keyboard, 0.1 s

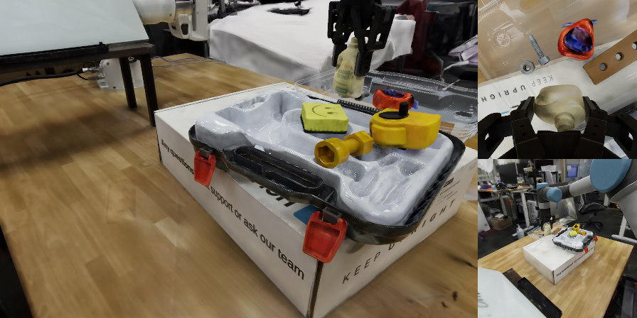R 187 130 543, 0 100 0, 29 0 -96, 57. Camera 331, 0 51 86, 100 1 0

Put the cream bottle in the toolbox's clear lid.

> x40
